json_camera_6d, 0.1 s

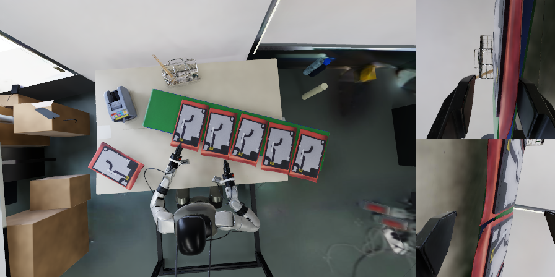R 97 146 1078, -19 -89 42, -7 -41 -91, 83. L -159 37 1099, 35 -94 5, 0 5 100, 38. Camera 1199, 0 -6 -100
{"right": {"position": [0.097, 0.146, 1.078], "rotation": [-0.979, 0.200, -0.020, -0.065, -0.411, -0.909], "gripper": 0.083}, "left": {"position": [-0.159, 0.037, 1.099], "rotation": [0.936, 0.351, -0.017, -0.002, 0.053, 0.999], "gripper": 0.038}}

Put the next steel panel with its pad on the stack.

{"right": {"position": [0.097, 0.146, 1.078], "rotation": [-0.979, 0.201, -0.021, -0.065, -0.412, -0.909], "gripper": 0.083}, "left": {"position": [-0.148, 0.013, 1.107], "rotation": [0.934, 0.357, -0.016, -0.008, 0.064, 0.998], "gripper": 0.026}}
